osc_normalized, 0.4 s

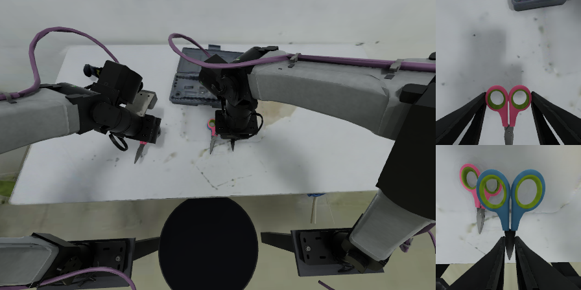R 290 -62 70, 0 0 -100, -2 -100 0, 13. L 323 185 63, 32 -9 -94, -26 -97 0, 62. Camera 57 0 548, 40 -3 -92, -4 -100 2

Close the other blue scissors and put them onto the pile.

[0.037, 0.095, -0.022, -0.007, 0.004, -0.109, 1.00, 0.000, 0.000, 0.000, 0.000, 0.000, 0.000, 0.54]
